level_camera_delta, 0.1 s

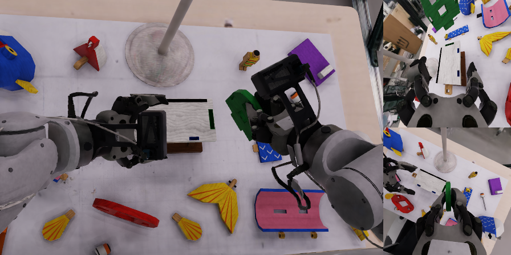R 282 641 239, -35 70 62, 85 -5 53, 12. L 147 725 216, 87 37 33, 15 43 -89, 89. Camera 852, 26 92 28, 96 -27 0

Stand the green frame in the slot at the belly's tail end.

R489506509500518503488 L519508496502492507501
